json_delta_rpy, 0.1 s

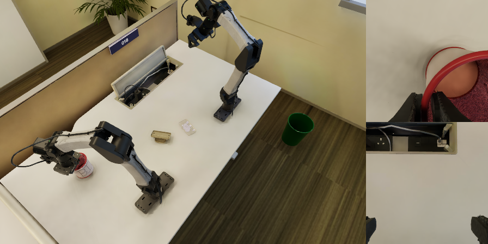R 273 -355 316, 48 1 -88, 0 -100 -1, 81. L 336 477 91, 14 6 -99, 35 -94 0, 7. Camera -343 553 1095, 36 -47 -81, -79 -61 0

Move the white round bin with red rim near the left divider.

{"left": {"position": {"x": -0.2, "y": 2.1, "z": -2.0}, "rotation": {"roll": 0.1, "pitch": 0.0, "yaw": 0.4}, "grip": 0.00}}
